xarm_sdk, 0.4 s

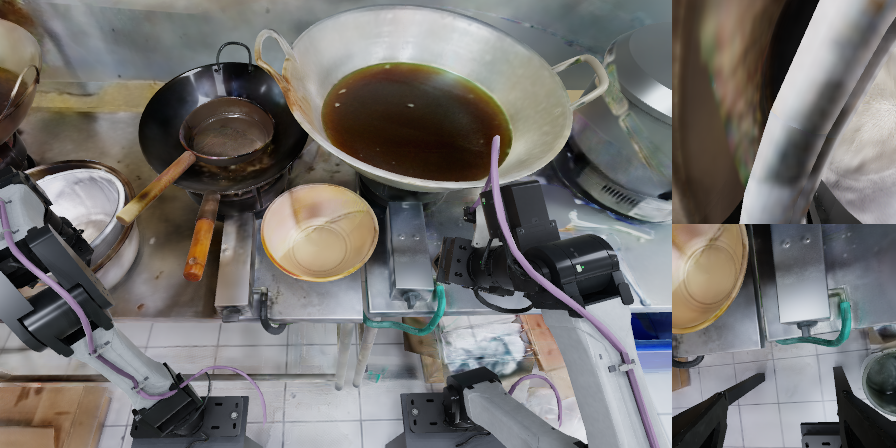R 176 -210 300, 46 15 -87, -12 -96 -23, 56. L 282 506 131, 8 8 -99, 70 71 11, 17. Camera -117 4 856, 56 -3 -83, -2 -100 3
right.set_servo_cartesian([175.9, -210.1, 299.5, -165.0, -25.3, -13.8])
right.set_gripper_position(529)
left.set_servo_cartesian([282.4, 505.8, 130.6, 173.6, -0.1, 135.2])
left.set_gripper_position(158)

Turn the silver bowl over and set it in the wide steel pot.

right.set_servo_cartesian([176.0, -210.0, 299.6, -165.0, -25.4, -13.8])
right.set_gripper_position(531)
left.set_servo_cartesian([276.1, 506.3, 125.4, 174.7, -0.4, 136.6])
left.set_gripper_position(0)
